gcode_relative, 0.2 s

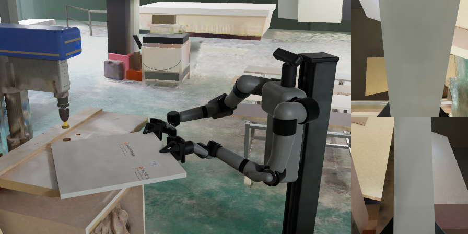R 591 -227 9, 73 69 0, 0 0 100, 18. L 561 -12 9, 97 24 -2, -2 0 -100, 18. Base. Camera 886 1460 718, -24 -91 -34, -97 25 0

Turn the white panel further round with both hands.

T1 G91 G1 X7.3 Y-13.2 Z0.4 A0.0 B-0.1 C3.1 S0.0
T2 G91 G1 X-3.5 Y-15.0 Z0.5 A0.1 B0.2 C3.0 S0.0
